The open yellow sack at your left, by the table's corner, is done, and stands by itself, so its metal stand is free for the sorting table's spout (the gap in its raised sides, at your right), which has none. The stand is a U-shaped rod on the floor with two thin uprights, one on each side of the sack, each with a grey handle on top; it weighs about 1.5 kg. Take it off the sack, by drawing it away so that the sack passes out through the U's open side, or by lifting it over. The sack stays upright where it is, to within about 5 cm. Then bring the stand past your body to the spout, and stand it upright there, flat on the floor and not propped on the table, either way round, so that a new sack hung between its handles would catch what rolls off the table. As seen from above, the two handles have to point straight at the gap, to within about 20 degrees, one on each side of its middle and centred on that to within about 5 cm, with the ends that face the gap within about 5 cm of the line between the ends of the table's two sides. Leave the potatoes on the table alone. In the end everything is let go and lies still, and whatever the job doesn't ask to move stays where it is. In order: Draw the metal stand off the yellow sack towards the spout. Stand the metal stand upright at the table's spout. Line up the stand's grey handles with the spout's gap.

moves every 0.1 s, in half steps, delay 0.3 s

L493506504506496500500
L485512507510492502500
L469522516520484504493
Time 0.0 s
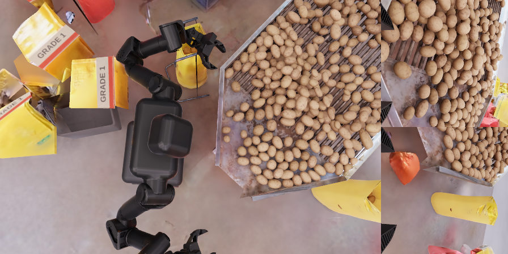C580 R531830175578557528535498406094e424836189 L544832391574557464457500410095e425825389

L460532524529478506493
L449540526535472507488
L443544526538470507491
L440546523538470510489e427454413
L440548520536470511492e415362436
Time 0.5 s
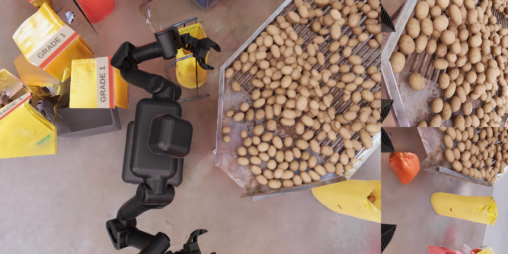C580 R531830175578557528535498406094e424836189 L537837396576563485469515406089e418822382

L436554521536470511489
L426566525537470515492e479210518
L413586522539466517490e539254569
L405604519539464517493e553380589
L397618515539462517491e546502590
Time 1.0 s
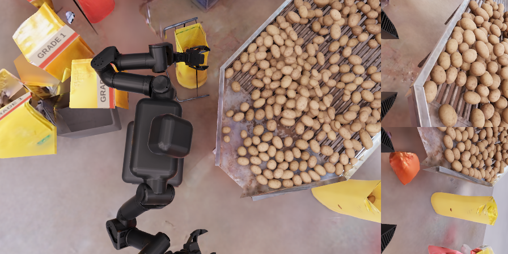C580 R531830175578557528535498406094e424836189 L525846404572563529495547412074e402799369

L399626511537464515494e533592575
L416616504532470512492
L435602501526474509494
L453578504524478506494
L463564503520482504500
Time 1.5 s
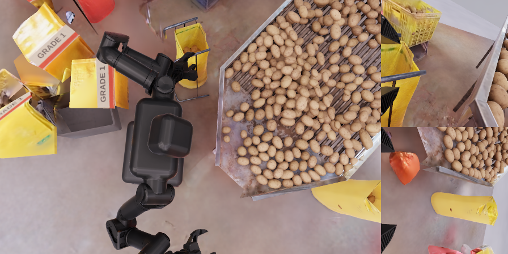C580 R531830175578557528535498406094e424836189 L505868412551550570512576436062e409785384

L476542503513488502500
L482530500507492502500
L493514501e492522475
L497506500e490512479
hold
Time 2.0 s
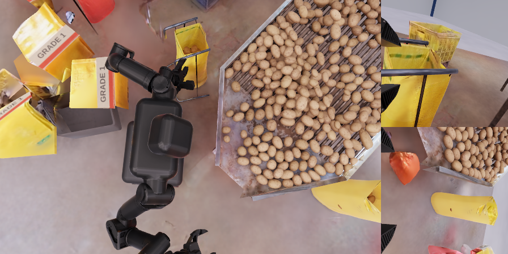C580 R531830175578557528535498406094e424836189 L494883414536538585518587454055e411808383

hold
hold
L505510509500500500495
L509520519500500500495
L515528535500500500491
L518532545500498500493e513530499
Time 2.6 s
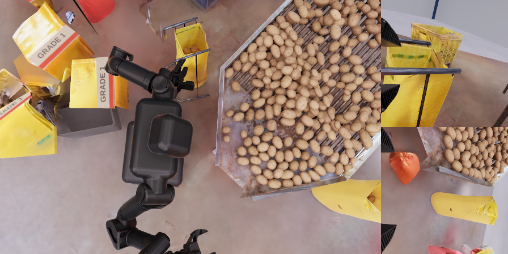C580 R531830175578557528535498406094e424836189 L493885414535537586518587455055e410811381

L521530551502498499491e514532501
L520526554502498499494
L522522553503500500493
L521518551503500500495
L517514541500500500495
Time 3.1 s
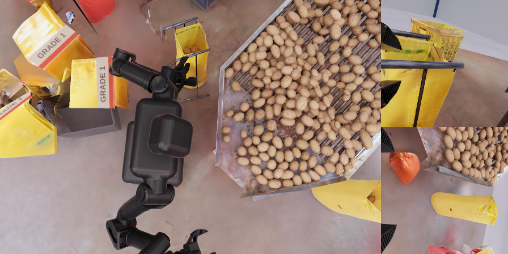C580 R531830175578557528535498406094e424836189 L497893423535538586518587454044e413816382

L513510534
L510506523
L506504516
L505500509502500499463
L502498506502500499463
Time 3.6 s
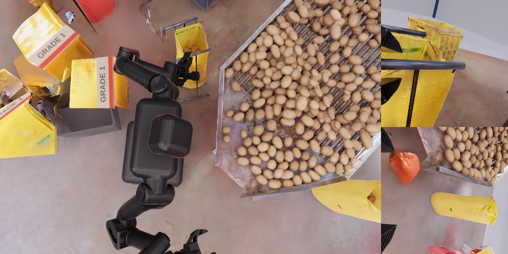C580 R531830175578557528535498406094e424836189 L501897433535538586518587454037e417819385

L503498503500500500473
L501500502500500500487
L501500502500500500487
L501500502500500500486
hold
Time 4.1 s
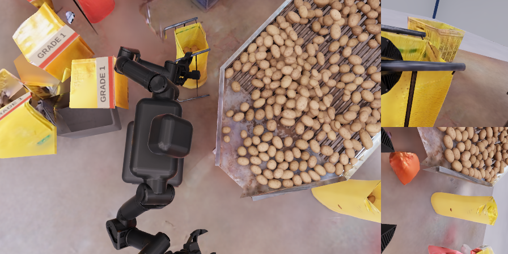C580 R531830175578557528535498406094e424836189 L501897435535537586518587455014e417819385

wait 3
L502492499
L500484494
L496464495497498497490
L496446498496498495490
L488424516496498493490
L477414528495498491490
L459408538496496490490
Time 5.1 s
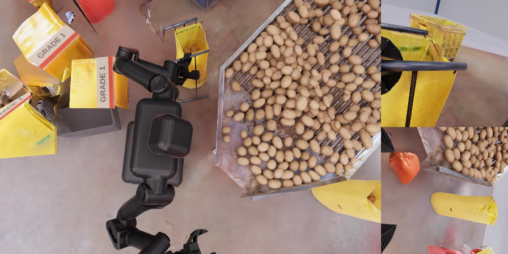C580 R531830175578557528535498406094e424836189 L499896433533542585517585451014e415816385

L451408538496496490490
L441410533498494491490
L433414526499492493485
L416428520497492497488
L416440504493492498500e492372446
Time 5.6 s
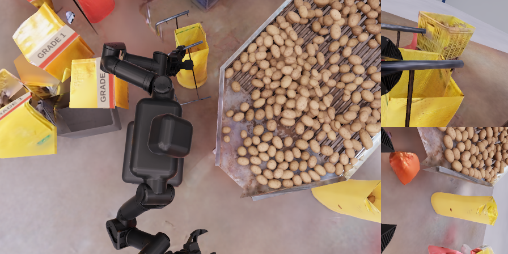C580 R531830175578557528535498406094e424836189 L489879437533548581524579443014e406795378

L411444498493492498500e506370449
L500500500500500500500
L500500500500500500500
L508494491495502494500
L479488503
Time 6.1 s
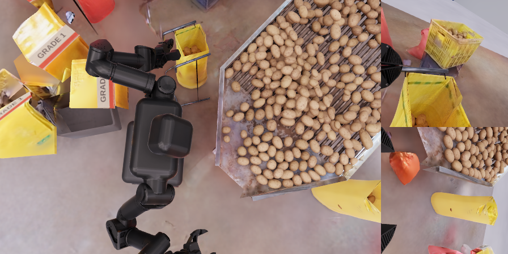C580 R531830175578557528535498406094e424836189 L472865440530550581531575442000e401770365

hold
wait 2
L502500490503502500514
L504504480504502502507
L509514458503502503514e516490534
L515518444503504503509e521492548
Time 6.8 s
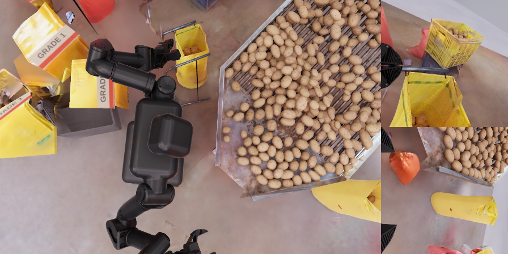C580 R531830175578557528535498406094e424836189 L473864439531550581532574441001e402770366

L518528426501504504523
L518528420504504505518
L527532418504506502526e512550548
L530536421503504503518e515566551
L538546430503506503516
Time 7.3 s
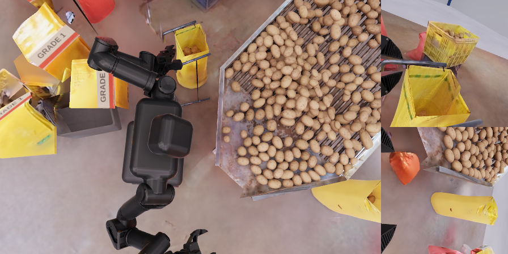C580 R531830175578557528535498406094e424836189 L476867427532547582528579445021e404772373

L548552440504506502509
L547554451504504502508
L550550457503504500505e506618482
L539540466501502502505e501596467
L529534472500500500500
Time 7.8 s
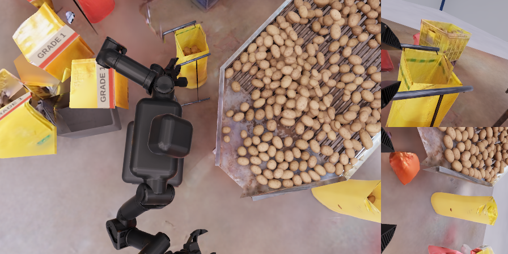C580 R531830175578557528535498406094e424836189 L485878410534543584522583449048e407793381

L521522482
L514516485501502502500e499534474
L508506493e495520476
L500504494
hold
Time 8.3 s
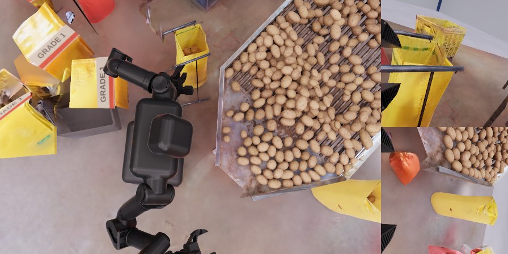C580 R531830175578557528535498406094e424836189 L492885405535541584520584450052e408811377

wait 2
L505508512
L513514524499498498500
L521520543500498497493
L526524551502498499493
L526526557502498499490e518530508
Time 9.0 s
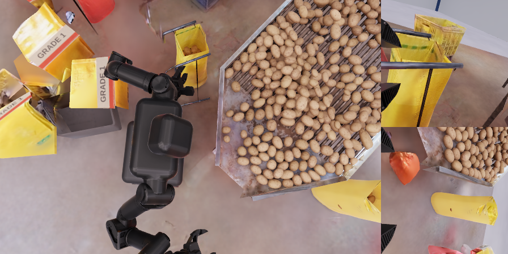C580 R531830175578557528535498406094e424836189 L493887405535542584520584449052e408814375

L526526557502498499493e518526508
L523522557502498499493
L522520553502500499495
L517516544502500499495
L513514536
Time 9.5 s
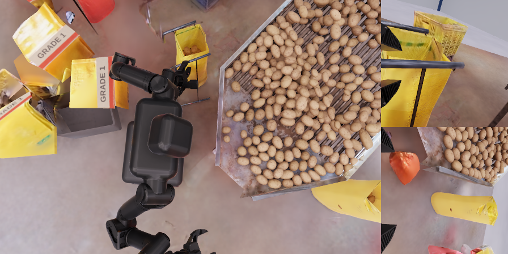C580 R531830175578557528535498406094e424836189 L498894417534542584522583449042e412819377

L510510523
L507504518
L505502509500500500463
L502500506500500500463
L501500502500500500473
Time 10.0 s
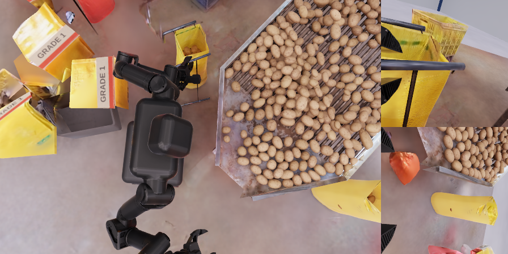C580 R531830175578557528535498406094e424836189 L502898426534542584522583449037e415822380

L501500502500500500486
L501500502500500500486
L500500500500500500486
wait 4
L501496502
L500492503
L500482503
L501472504
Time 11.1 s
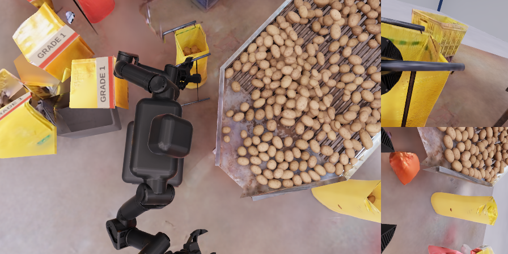C580 R531830175578557528535498406094e424836189 L502898426534542584522583450014e415822381

L502460506500500497490
L505450512499500496490
L508454512502500493490
L512458511505500493490
L512470508505500493490
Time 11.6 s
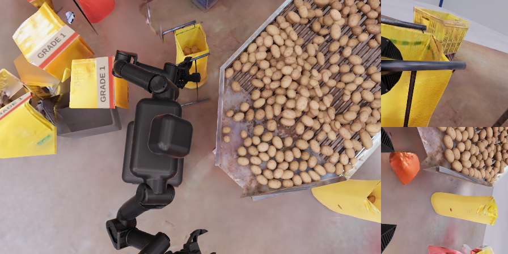C580 R531830175578557528535498406094e424836189 L500895426533546583520582446014e414819381

L514474509505502493490
L514478509506502495490
L514476509506500495490
L514476509506500495490
L512476508506500495490
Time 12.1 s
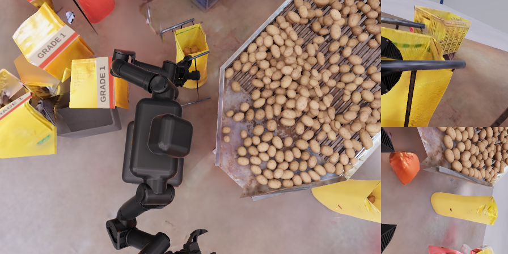C580 R531830175578557528535498406094e424836189 L500892427533547582521581445014e412816381

L511482506506500495490
L507488505
L504494502
hold
hold
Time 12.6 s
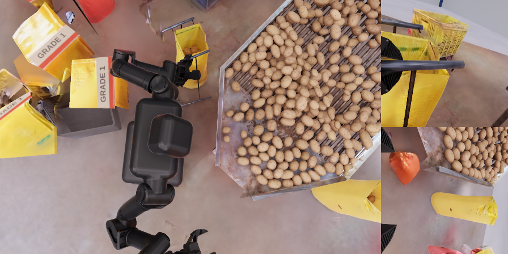C580 R531830175578557528535498406094e424836189 L501890427534545583522582447014e413816381

hold
L500492503
L498486504497500500490
L495474507496500498490
L492468509493502498490
